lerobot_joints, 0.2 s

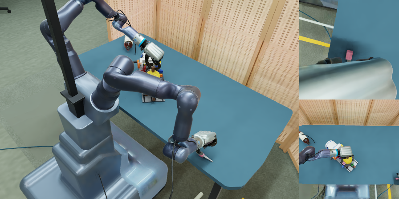R joints 23 -68 -34 -82 -71 82 -19, 250 -485 49, 1 1 -100, 97 24 1, 30, tips -11 91 120, -27 116 148, -30 77 98, -43 78 81, -58 81 72. L joints -86 -70 3 -75 118 38 -37, 408 1 181, -23 -11 -97, 34 -94 2, 18, tips -3 93 113, 16 110 146, 17 78 90, 32 83 76, 51 85 69. Camera -399 -758 994, 52 50 -69, 70 -71 1
{"right_j1.pos": 23.3, "right_j2.pos": -68.2, "right_j3.pos": -34.1, "right_j4.pos": -82.4, "right_j5.pos": -70.8, "right_j6.pos": 82.2, "right_j7.pos": -19.2, "right_grip.pos": 31, "right_thumb_x.pos": -10.7, "right_thumb_y.pos": 91.2, "right_thumb_z.pos": 119.7, "right_index_x.pos": -27.1, "right_index_y.pos": 115.9, "right_index_z.pos": 147.5, "right_middle_x.pos": -29.7, "right_middle_y.pos": 76.6, "right_middle_z.pos": 97.7, "right_ring_x.pos": -42.8, "right_ring_y.pos": 78.3, "right_ring_z.pos": 81.2, "right_little_x.pos": -58.4, "right_little_y.pos": 81.0, "right_little_z.pos": 72.2, "left_j1.pos": -85.6, "left_j2.pos": -69.8, "left_j3.pos": 2.9, "left_j4.pos": -74.8, "left_j5.pos": 117.7, "left_j6.pos": 37.6, "left_j7.pos": -37.4, "left_grip.pos": 19, "left_thumb_x.pos": -3.4, "left_thumb_y.pos": 92.8, "left_thumb_z.pos": 113.2, "left_index_x.pos": 15.5, "left_index_y.pos": 109.9, "left_index_z.pos": 145.6, "left_middle_x.pos": 16.8, "left_middle_y.pos": 78.2, "left_middle_z.pos": 90.4, "left_ring_x.pos": 31.8, "left_ring_y.pos": 83.3, "left_ring_z.pos": 75.8, "left_little_x.pos": 50.5, "left_little_y.pos": 85.5, "left_little_z.pos": 68.5}

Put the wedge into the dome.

{"right_j1.pos": 22.5, "right_j2.pos": -69.9, "right_j3.pos": -33.7, "right_j4.pos": -80.4, "right_j5.pos": -70.3, "right_j6.pos": 82.0, "right_j7.pos": -19.0, "right_grip.pos": 30, "right_thumb_x.pos": -10.7, "right_thumb_y.pos": 91.2, "right_thumb_z.pos": 119.7, "right_index_x.pos": -27.1, "right_index_y.pos": 115.9, "right_index_z.pos": 147.5, "right_middle_x.pos": -29.7, "right_middle_y.pos": 76.6, "right_middle_z.pos": 97.7, "right_ring_x.pos": -42.9, "right_ring_y.pos": 78.2, "right_ring_z.pos": 81.4, "right_little_x.pos": -58.4, "right_little_y.pos": 81.0, "right_little_z.pos": 72.1, "left_j1.pos": -85.6, "left_j2.pos": -69.8, "left_j3.pos": 2.9, "left_j4.pos": -74.8, "left_j5.pos": 117.7, "left_j6.pos": 37.6, "left_j7.pos": -37.4, "left_grip.pos": 0, "left_thumb_x.pos": -3.4, "left_thumb_y.pos": 92.7, "left_thumb_z.pos": 113.6, "left_index_x.pos": 15.5, "left_index_y.pos": 109.3, "left_index_z.pos": 145.3, "left_middle_x.pos": 16.8, "left_middle_y.pos": 78.2, "left_middle_z.pos": 90.4, "left_ring_x.pos": 31.8, "left_ring_y.pos": 83.3, "left_ring_z.pos": 75.8, "left_little_x.pos": 50.5, "left_little_y.pos": 85.5, "left_little_z.pos": 68.5}
